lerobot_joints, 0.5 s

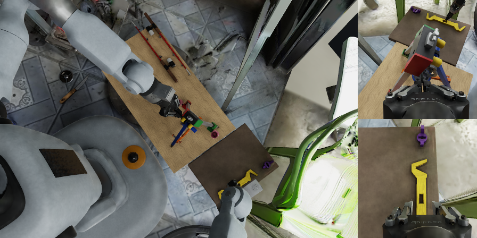R joints -20 32 -52 85 106 -34 35, 465 -344 205, 25 0 -97, -1 -100 0, 38. L joints -18 -49 89 -107 -81 28 -9, 433 10 331, 24 -46 -86, -89 -46 0, 5. Camera 279 -181 1424, 13 17 -98, 81 -58 0
{"right_j1.pos": -19.9, "right_j2.pos": 32.2, "right_j3.pos": -51.7, "right_j4.pos": 85.5, "right_j5.pos": 105.8, "right_j6.pos": -34.4, "right_j7.pos": 34.7, "right_grip.pos": 38, "left_j1.pos": -18.0, "left_j2.pos": -48.7, "left_j3.pos": 88.7, "left_j4.pos": -106.5, "left_j5.pos": -81.3, "left_j6.pos": 28.3, "left_j7.pos": -8.6, "left_grip.pos": 4}

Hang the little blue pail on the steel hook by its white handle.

{"right_j1.pos": -19.9, "right_j2.pos": 32.2, "right_j3.pos": -51.7, "right_j4.pos": 85.5, "right_j5.pos": 105.8, "right_j6.pos": -34.4, "right_j7.pos": 34.7, "right_grip.pos": 40, "left_j1.pos": -19.1, "left_j2.pos": -50.3, "left_j3.pos": 92.8, "left_j4.pos": -107.0, "left_j5.pos": -82.9, "left_j6.pos": 24.9, "left_j7.pos": -10.5, "left_grip.pos": 0}
